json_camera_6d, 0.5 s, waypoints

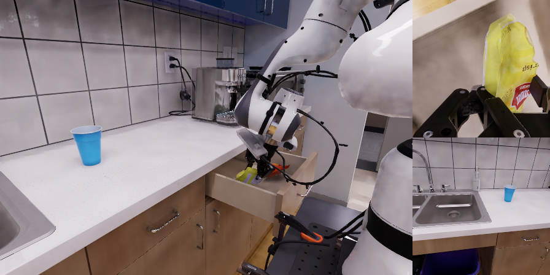R 173 139 866, -25 81 53, -41 -59 70, 50. Camera 508, 0 -95 -31
{"arm": {"position": [0.173, 0.139, 0.866], "rotation": [-0.878, 0.040, -0.478, -0.407, -0.588, 0.699], "gripper": 0.050}}

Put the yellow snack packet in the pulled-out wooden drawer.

{"arm": {"position": [0.169, 0.168, 0.888], "rotation": [-0.861, 0.045, -0.506, -0.425, -0.608, 0.670], "gripper": 0.050}}
